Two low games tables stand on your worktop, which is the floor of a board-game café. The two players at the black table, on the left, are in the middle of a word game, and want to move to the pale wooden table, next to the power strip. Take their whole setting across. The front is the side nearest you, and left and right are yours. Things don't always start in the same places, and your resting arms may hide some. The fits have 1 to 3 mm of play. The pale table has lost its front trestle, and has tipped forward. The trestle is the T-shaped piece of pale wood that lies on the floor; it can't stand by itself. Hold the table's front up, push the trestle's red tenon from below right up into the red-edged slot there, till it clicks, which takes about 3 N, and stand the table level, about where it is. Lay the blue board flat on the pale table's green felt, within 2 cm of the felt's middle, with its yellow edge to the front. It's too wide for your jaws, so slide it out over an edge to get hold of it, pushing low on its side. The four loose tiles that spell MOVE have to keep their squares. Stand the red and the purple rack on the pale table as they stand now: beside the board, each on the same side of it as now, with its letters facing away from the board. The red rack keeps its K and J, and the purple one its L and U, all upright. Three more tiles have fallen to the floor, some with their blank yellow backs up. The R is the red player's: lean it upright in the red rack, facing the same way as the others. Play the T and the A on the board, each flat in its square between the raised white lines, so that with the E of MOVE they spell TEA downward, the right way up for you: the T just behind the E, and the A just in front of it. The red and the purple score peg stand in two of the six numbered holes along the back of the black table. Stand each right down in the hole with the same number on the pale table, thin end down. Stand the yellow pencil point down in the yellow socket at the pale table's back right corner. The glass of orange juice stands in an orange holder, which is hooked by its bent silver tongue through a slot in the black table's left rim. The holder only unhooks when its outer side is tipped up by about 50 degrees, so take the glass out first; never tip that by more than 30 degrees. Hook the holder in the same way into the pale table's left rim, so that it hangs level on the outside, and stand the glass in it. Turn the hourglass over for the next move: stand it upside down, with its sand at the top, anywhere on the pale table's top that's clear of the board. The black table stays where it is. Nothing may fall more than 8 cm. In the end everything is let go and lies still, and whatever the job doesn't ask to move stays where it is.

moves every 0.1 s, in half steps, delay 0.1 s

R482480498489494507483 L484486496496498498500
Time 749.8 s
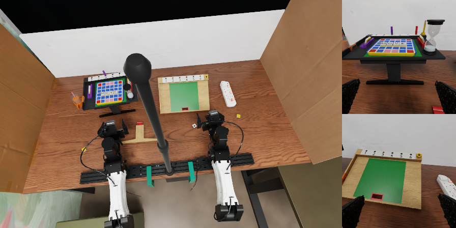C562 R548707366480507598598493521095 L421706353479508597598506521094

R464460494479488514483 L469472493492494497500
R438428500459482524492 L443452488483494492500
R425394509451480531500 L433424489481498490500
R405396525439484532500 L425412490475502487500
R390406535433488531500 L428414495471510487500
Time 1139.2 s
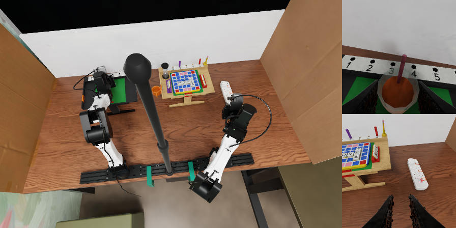C562 R575691370502541591600500498019 L400702427475540588596500527042

L500498500500498500487
L500498500500498500487
L503466494508500501490
L505432490514500503490
L523414490512504501490
L539394490510506501490
L576392487516514504490
L608400483522522504490
L629432475518526502490
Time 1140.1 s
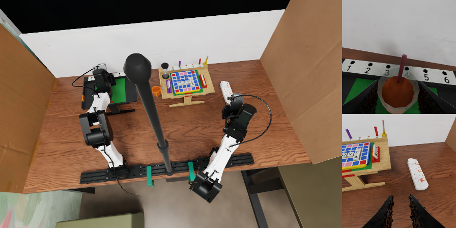C562 R575691370502541591600500498019 L406694427478539589597500524042

L630468465510526501490
L627498460502526500490
L627504460502526500490
L625496460504526498490
L625488458506526499490
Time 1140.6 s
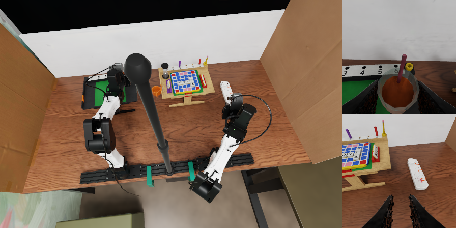C562 R575691370502541591600500498019 L432690423496536593600500505042

L623486458506524499490
L623490458506524499490
L621490456506524499490
L615488455504522498490
L602502462502520498490
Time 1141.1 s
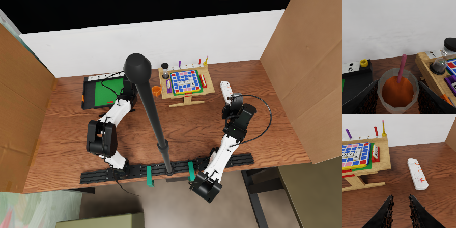C562 R575691370502541591600500498019 L459690418515534593599500484042

L592514469500518498490
L575518473498512500490
L565524476496510500490
L544534484494506501490
L525542492492502501490
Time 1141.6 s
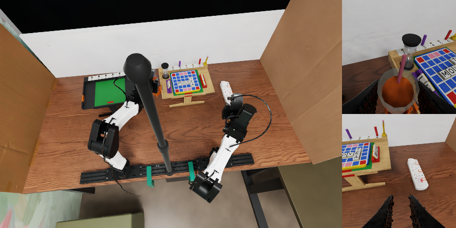C562 R575691370502541591600500498019 L477691413528534590596500471042

L502544500492498501490
L487542505492494501490
L486530503494494499490
L490522499496496500490
L490514497
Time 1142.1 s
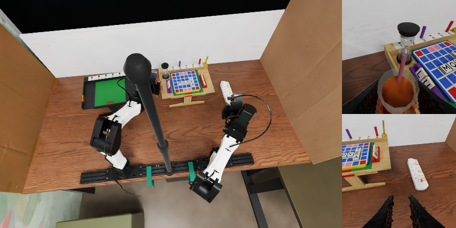C562 R575691370502541591600500498019 L479696414528537588595501470042

L492514497
L492514497
L492514497
L492514495
L492516495
L494510497
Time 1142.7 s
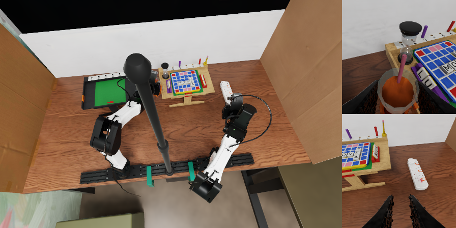C562 R575691370502541591600500498019 L478697414527538589596500471042

hold
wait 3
L498506500498500500490
L496514500
L498512500
L500510500
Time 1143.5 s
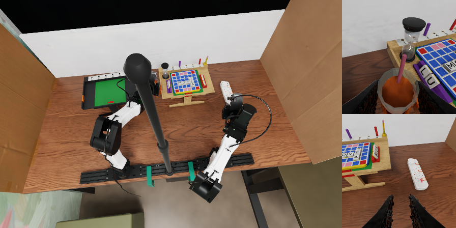C562 R575691370502541591600500498019 L477699414526538589596500472043

L502506500
L502506500
L502506500
L502506500
hold
hold
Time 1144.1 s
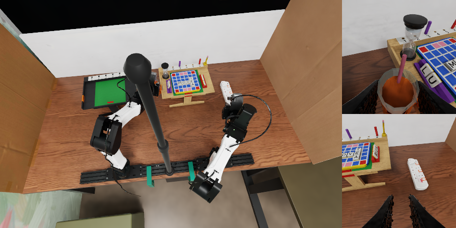C562 R575691370502541591600500498019 L477700414526539588596500472043

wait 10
L500506500498500502490
L502512502
L502518502496500504490
L502520502494500503490
L502520502494500503490
L502524504494500503490
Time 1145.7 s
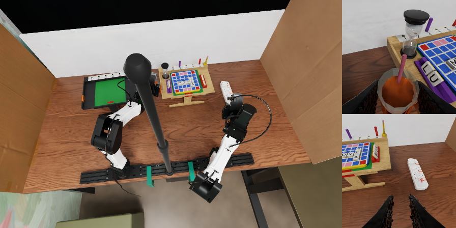C562 R575691370502541591600500498019 L477701414526540588596500472043

L502524504494500503490
L502514502
hold
L500494500
L500494500
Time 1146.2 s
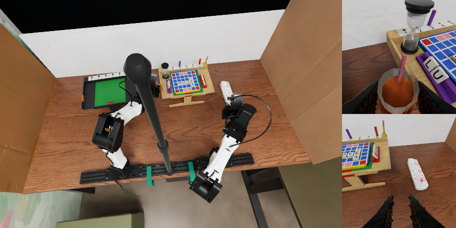C562 R575691370502541591600500498019 L477705414525543586596500472043

L500494500
L500494500
L502492502
L502492502
L502492502
L502492502
L502492502
L502492502
L502508504498500500490
L502524504496500502490
L502524504496500502522
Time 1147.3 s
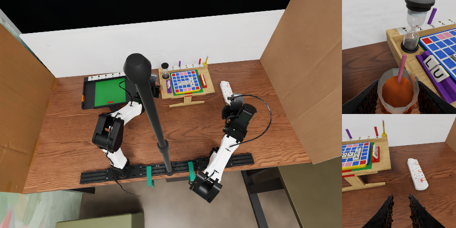C562 R575691370502541591600500498019 L477706414525544586596500472043

L502518504496500502522
L502510504498500502514
L502510502
L500514502
L500516500
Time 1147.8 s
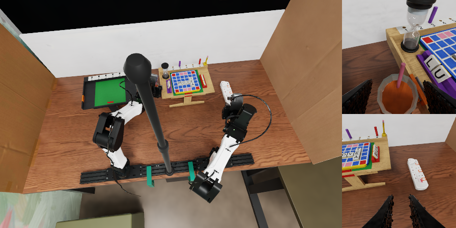C562 R575691370502541591600500498019 L478707415525545586596500472063

L494488479500500500500
L488458457
L474438435
L463422424508500499500
L424438432506494499500
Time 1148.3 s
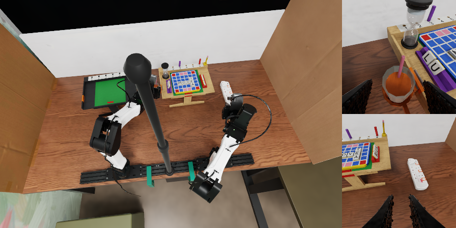C562 R575691370502541591600500498019 L475702409525546585596500472063

L385464442500488502500
L361482442498484502500
L364484434498486502500
L375486421498490502500
L382488414500490500500
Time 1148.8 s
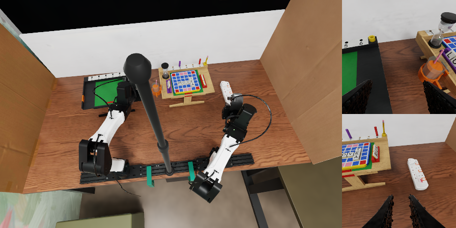C562 R575691370502541591600500498019 L449692399512546588599501486063

L391496403500490500500
L400502394500490500500
L406508390500488500500
L411512389502486500500
L410516393502482500500
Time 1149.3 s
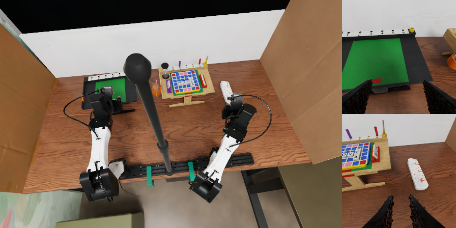C562 R575691370502541591600500498019 L421689379496546589600501504063

L410520397502480500500
L418520399504478500500
L426520400506480501500
L448522418506484499500
L466522436504490498500
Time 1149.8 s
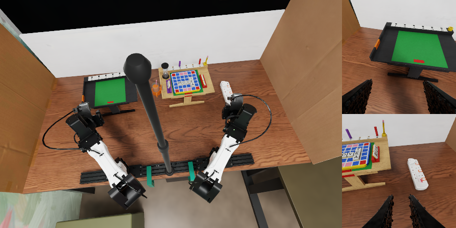C562 R575691370502541591600500498019 L397688356472542586595502531063

L493524467
L507522487500506496500
L518522500500510496500
L516524500500508496500
L514524499500506496500
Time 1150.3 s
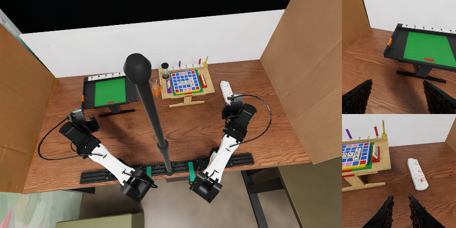C562 R575691370502541591600500498019 L393688350467540586594502535063

L512522497498504496500
L508514499
L504506500
L502506500
hold
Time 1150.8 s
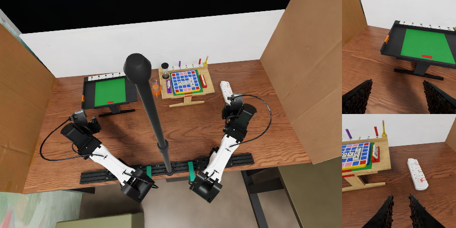C562 R575691370502541591600500498019 L394690350470541586594501533063

hold
hold
hold
hold
hold
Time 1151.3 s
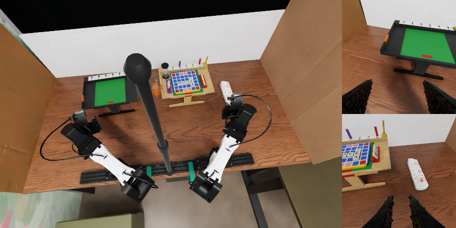C562 R575691370502541591600500498019 L394691350470541586594500533063

hold
hold
hold
hold
hold
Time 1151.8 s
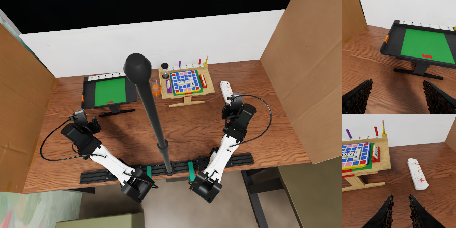C562 R575691370502541591600500498019 L394691350470541586594500533063

hold
hold
hold
hold
hold
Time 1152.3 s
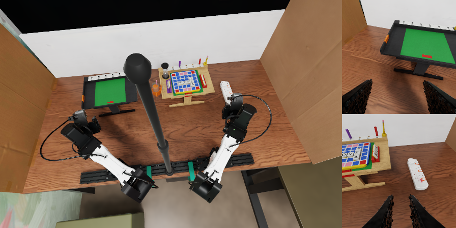C562 R575691370502541591600500498019 L394691350470541586594500533063

done
